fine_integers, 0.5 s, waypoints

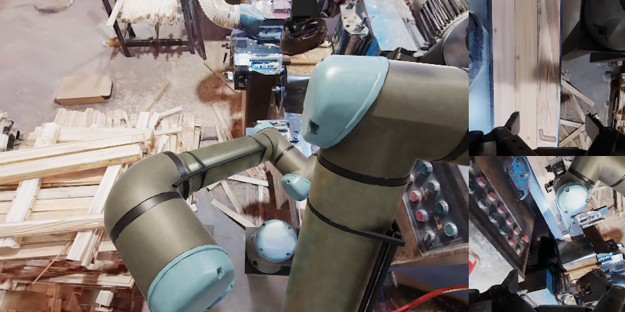R 200 -336 620, 46 -18 -87, 37 93 0, 88. L 188 -275 115, 0 0 -100, -6 100 0, 82. Camera -135 -38 976, 46 3 -89, 5 -100 -1
20004,-33609,62042,4991,25778,-1316,8759,18796,-27513,11459,-909,31380,-13,8235

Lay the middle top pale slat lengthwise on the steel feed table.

19995,-33622,62046,5003,25772,-1310,8760,20062,-27048,14592,-914,31372,-40,8758
